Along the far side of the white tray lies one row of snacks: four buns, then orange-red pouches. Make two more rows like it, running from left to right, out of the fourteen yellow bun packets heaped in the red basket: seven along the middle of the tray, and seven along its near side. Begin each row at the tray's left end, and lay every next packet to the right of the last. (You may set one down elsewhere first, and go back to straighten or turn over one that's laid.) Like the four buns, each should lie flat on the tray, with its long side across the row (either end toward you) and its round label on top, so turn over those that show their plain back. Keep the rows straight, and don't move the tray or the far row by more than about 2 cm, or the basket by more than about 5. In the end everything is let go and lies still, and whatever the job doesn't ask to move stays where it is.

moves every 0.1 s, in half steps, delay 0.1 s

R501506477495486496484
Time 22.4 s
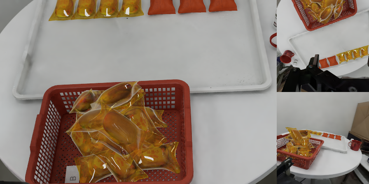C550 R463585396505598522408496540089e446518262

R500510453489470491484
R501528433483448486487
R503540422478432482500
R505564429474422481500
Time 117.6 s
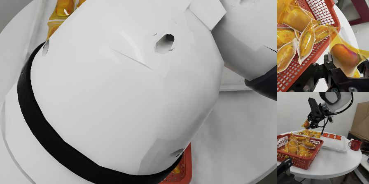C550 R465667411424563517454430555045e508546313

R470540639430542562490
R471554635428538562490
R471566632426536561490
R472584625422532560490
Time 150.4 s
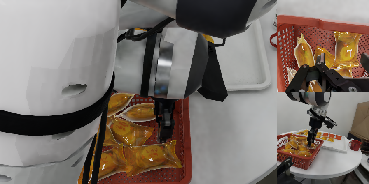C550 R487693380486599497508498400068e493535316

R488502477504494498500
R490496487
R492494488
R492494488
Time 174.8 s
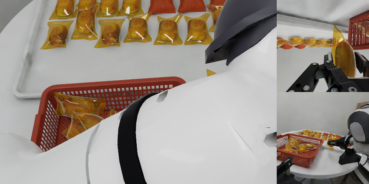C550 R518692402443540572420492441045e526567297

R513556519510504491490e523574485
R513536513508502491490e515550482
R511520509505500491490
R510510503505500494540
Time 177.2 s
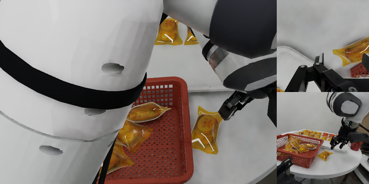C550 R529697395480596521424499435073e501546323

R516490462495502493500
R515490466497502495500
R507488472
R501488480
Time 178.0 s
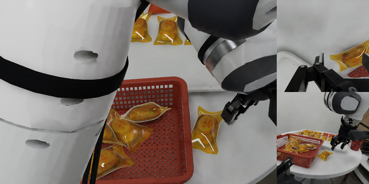C550 R531695390484597518424500435073e498543323

R500502503
R500504503
R500504503
R500504503
R500504503
R500504503
R500504503
R500504503
R500504503
R500504503
R500504503
R502504504
R502504504
R502502504
R502502504
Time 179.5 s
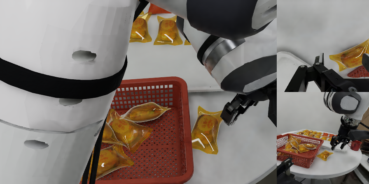C550 R530696390484597518424500435073e497543323

R502500504
R502500504
R502500504
hold
hold
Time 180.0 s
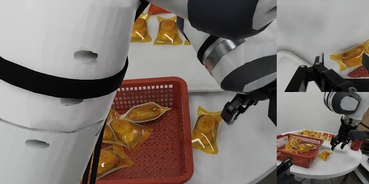C550 R531696390485597518424500435073e498543323

hold
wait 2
R493500505487520510500
R487502513476540519500
R481502520463556526500
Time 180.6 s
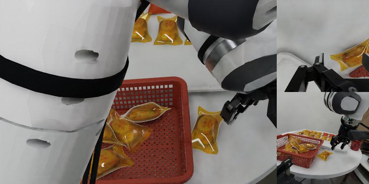C550 R530696391483597517420497440073e497543324

R478504526453562528500
R480504527447566526500
R483508527445568525500
R485510527441568521500
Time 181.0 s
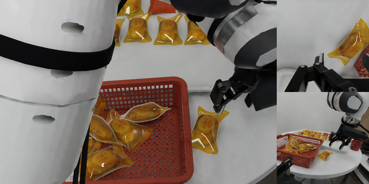C550 R526696394472596503408474471073e493546331

R487512525439568520500
R484522523438566516500
R478532521439562511500
R472556508455542507500
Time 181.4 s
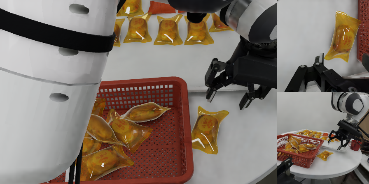C550 R522697397461591487408462514073e492554339

R467576496472524503500
R466580487485510503500
R466574485490504502500
R477552494
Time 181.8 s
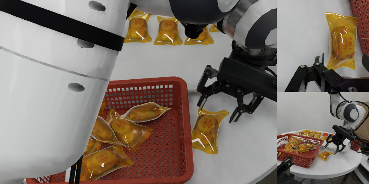C550 R517707396457588479412464531073e492563345

R485532503
R491510508503502500460
R500500500500500500500
R500500500500500500504
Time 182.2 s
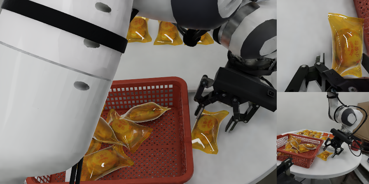C550 R515711395456587478412464532066e492566346

R506500492498500499512
R512504489498502499521
R509504492498500499514
R507500495500500500506
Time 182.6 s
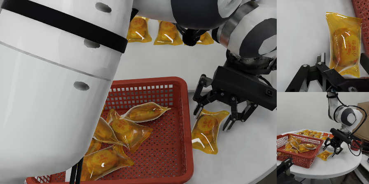C550 R515711395456587478412464532070e492566346

R504500498
R503498500
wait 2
R500498500500500500460
R501496498500500500460
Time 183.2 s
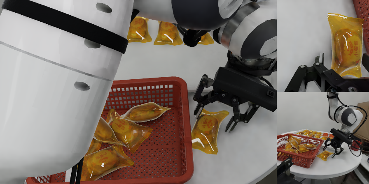C550 R516711395456587477412464532072e492566346

R500496497500500500460
R504498493498500499460
R507502488500500497460
R507502485500500497460
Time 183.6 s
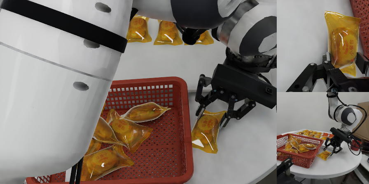C550 R514710396456587478412464532050e492565346

R507500485500500497460
R506500484500500497460
R506498484
R506498484
R505496481
R505496481
R505490481
R507482482
R513452490
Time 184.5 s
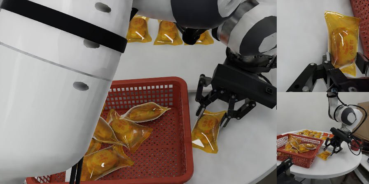C550 R515710396456587478412464532050e492565346

R518422497
R510424501
R498436496
R489458491
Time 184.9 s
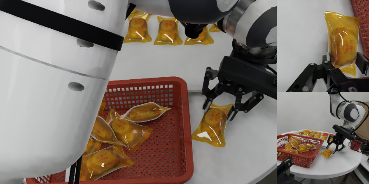C550 R519704397458588479412465531050e492562345

R484476484495500503490
R483484480495502503490
R483486480495502503490
R487486484
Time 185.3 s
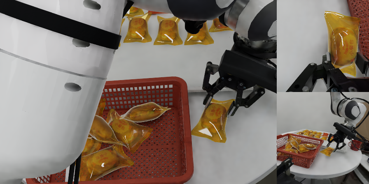C550 R519702397457588479412465531050e491561344

R491484490
R495486496
R498492499
hold
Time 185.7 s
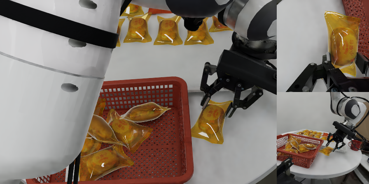C550 R517700396456587478412464532050e491559343

hold
R500506500
R502504501
R502504504
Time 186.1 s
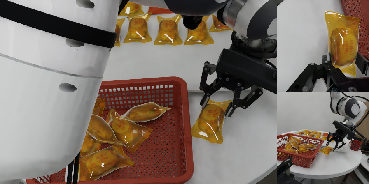C550 R517700395456587478412465532050e490558343

R502504504
R502504504
R503504503
R503504503
R503504503
R502504504
R502504504
R502504504
R502504504
R502504504
R501472506501498498490
R498440509
R490392512503494500490
R481348510503492500490
R451332519503490500490
R424332523504490498490
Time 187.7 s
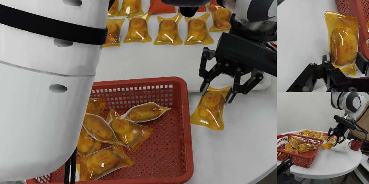C550 R517689399458588478411465529050e488553341

R387366533504490498490
R359398541504488498490
R345432545503488500490
R343454549501488498490
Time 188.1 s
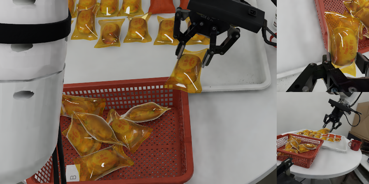C550 R503669409461589479409465523050e479542337

R349470554501488498490
R355480559504490498490
R358486564505490497490
R362488572505492497490
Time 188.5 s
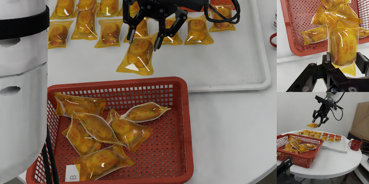C550 R479666418462590477408466517050e471540338

R362492578505492497490
R364498585505492497490
R363510589505490497490
R364518592505490497490
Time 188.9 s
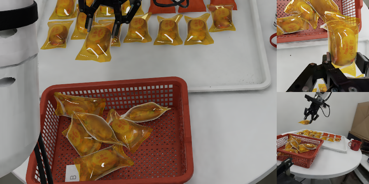C550 R456663429465591477406467512050e464542341

R365530593505490497490
R365538596506490499490
R372558594506490499490
R378576594506490499490
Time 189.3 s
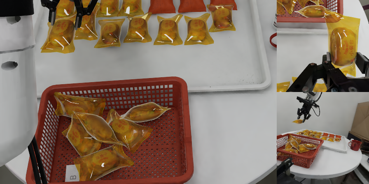C550 R434666440468592477405468506050e457549348

R409608578504490498490
R435634566504490498490
R460652548506492499490
R475658539504494501490
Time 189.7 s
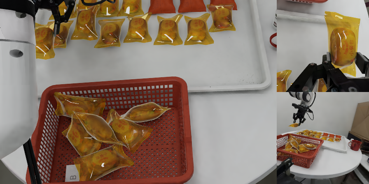C550 R419681448471593477405470499050e451563357

R484634528
R489608522
R492570522505496504490
R495544519506496502490
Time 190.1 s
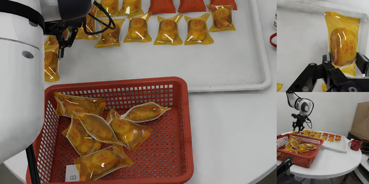C550 R417702449472593476404471499050e449578362

R496524517506496502490
R496514515505496504490
R497506513503496503517
R498504512503496503517
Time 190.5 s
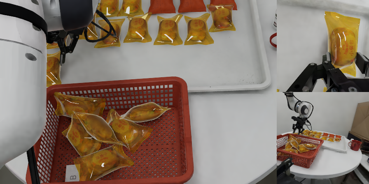C550 R416706450472593477404471499050e449583363

R499502510503496503517
R499502507503496503512
R499502507
R501502506
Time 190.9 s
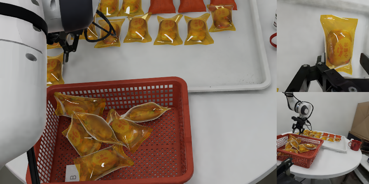C550 R416706451472593478404471499067e449583363

R501502506
R499502504
hold
hold
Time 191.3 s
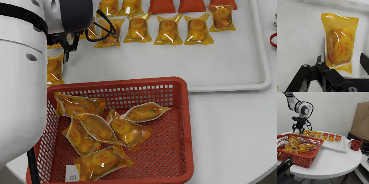C550 R416707451472593478405470497067e449584363

hold
hold
R505488488
R508476478
R509478476
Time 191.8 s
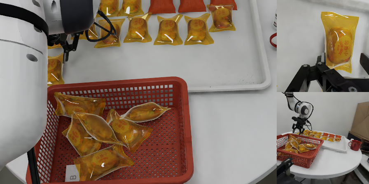C550 R416707452471593479405470497067e449584363

R509478474
R506478474
R505480475
R504482477
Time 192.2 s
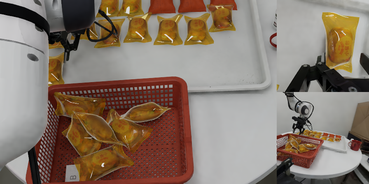C550 R417706452471593479405469497067e449583363

R504484477
R504486477
R502494476
R501504477
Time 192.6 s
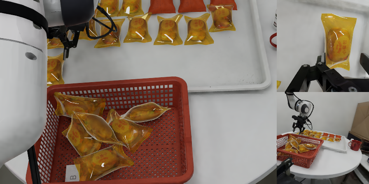C550 R417703451471594480405470496067e450580362

R498510483
R498512490
R498508499
R497502503
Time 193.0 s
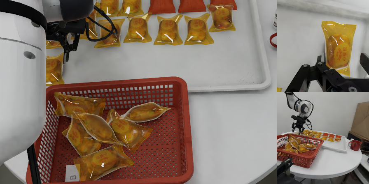C550 R417704448471593478405470497067e450578362

R498500506
R498500509
R498500506
R498500506
R498500506
R498500506
R498500506
R499502504
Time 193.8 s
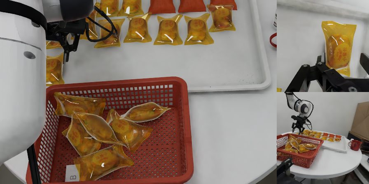C550 R417704448471593478405470497067e450578362

hold
R499504502
R500504500
R500504500
R506472508504500498500
R514440517509502495500
R531424547531508484500
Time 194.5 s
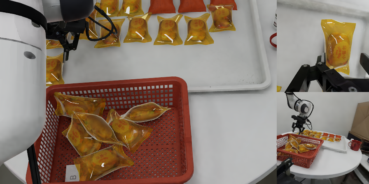C550 R417703450471593479405470497067e450577362

R549416567553514474500
R567434579569522464500
R575454575576526459500
R576472571579526459500
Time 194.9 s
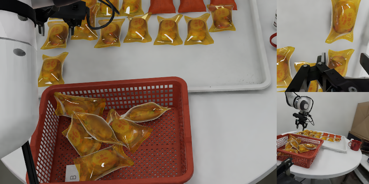C550 R423694466479597508402479497067e448571360

R575482573582526461500
R558504564564520470500
R543526561549514478500
R521528544529508487500
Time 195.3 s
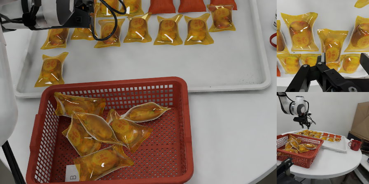C550 R434692478499589546400497504067e439570359

R510518532518504494500
R501504521510502498500
R497492516508502499500
R497488510506502499500
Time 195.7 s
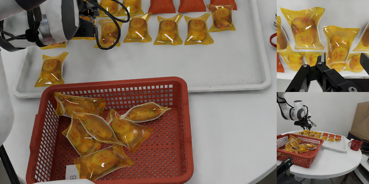C550 R437697482503585553400501506067e436577360

R495490506
R496496502
R496500499
hold
